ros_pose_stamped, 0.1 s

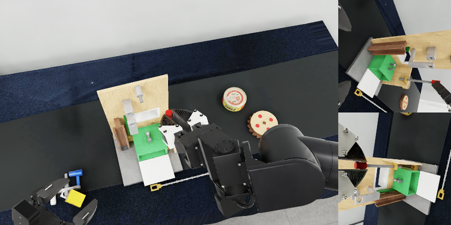R 506 -61 242, 70 16 -70, -23 97 0, 17. L 410 187 134, 61 -67 -42, -74 -68 0, 84. Camera 151 24 1007, 43 -10 -90, -22 -97 0
right_pose: {position: {x: 0.5058, y: -0.0607, z: 0.2425}, orientation: {x: -0.104, y: 0.915, z: 0.046, w: 0.387}}
right_gripper: {position: 0.0172}
left_pose: {position: {x: 0.4104, y: 0.1867, z: 0.1345}, orientation: {x: 0.772, y: -0.340, z: 0.492, w: 0.215}}
left_gripper: {position: 0.0836}

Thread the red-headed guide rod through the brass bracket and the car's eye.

right_pose: {position: {x: 0.5049, y: -0.0607, z: 0.2142}, orientation: {x: -0.104, y: 0.916, z: 0.046, w: 0.384}}
right_gripper: {position: 0.0000}
left_pose: {position: {x: 0.4102, y: 0.1868, z: 0.1344}, orientation: {x: 0.772, y: -0.341, z: 0.493, w: 0.214}}
